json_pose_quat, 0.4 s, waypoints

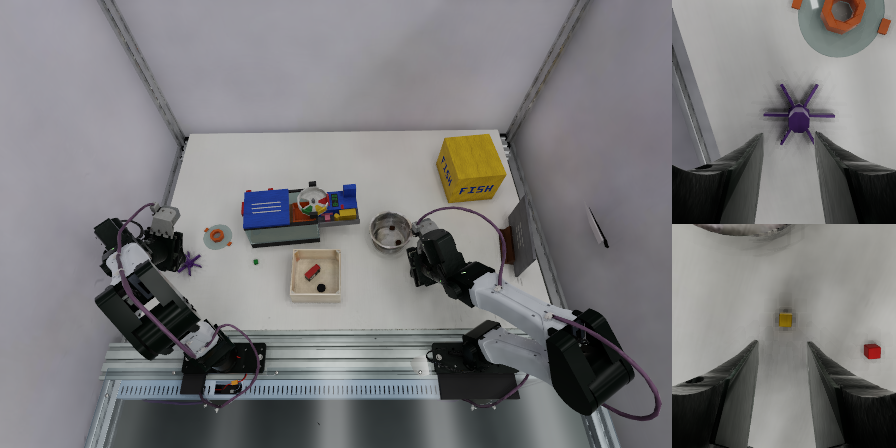R 221 -190 50, 60 23 -77, 34 -94 -1, 36. L 256 463 75, 64 -12 -76, -24 -97 -4, 38. Camera -177 15 966, 51 2 -86, 0 -100 -2
{"right": {"position": [0.221, -0.190, 0.050], "rotation": [0.066, -0.926, -0.160, -0.335], "gripper": 0.036}, "left": {"position": [0.256, 0.463, 0.075], "rotation": [0.022, 0.931, -0.118, 0.346], "gripper": 0.038}}

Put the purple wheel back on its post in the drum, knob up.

{"right": {"position": [0.234, -0.189, 0.050], "rotation": [0.063, -0.918, -0.149, -0.362]}, "left": {"position": [0.259, 0.456, 0.077], "rotation": [0.041, 0.925, -0.127, 0.357], "gripper": 0.039}}
